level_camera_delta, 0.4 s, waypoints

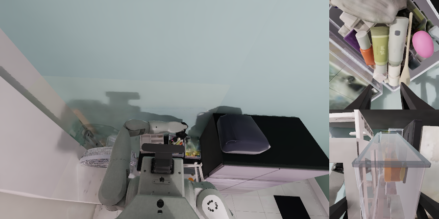R 238 1244 126, 26 -2 97, 5 100 1, 71. L 183 1185 583, 0 100 1, -70 0 71, 35. Camera 1315, 2 78 62, 100 -2 0

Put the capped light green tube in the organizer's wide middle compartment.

R500500500500500500459 L506515496499499500499
